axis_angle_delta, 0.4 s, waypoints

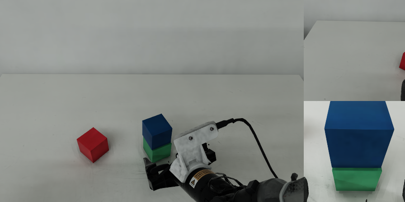R 337 -16 51, 79 37 -49, 43 -90 2, 88. L 178 310 154, 96 8 -26, 8 -100 -1, 89. Camera 14 30 525, 72 -2 -69, -1 -100 2

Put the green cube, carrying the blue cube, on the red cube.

right position: 4.5 2.3 -2.4; rotation: 0.67 0.66 0.33 0.6; gripper: 8.8
left position: 0.0 0.0 0.0
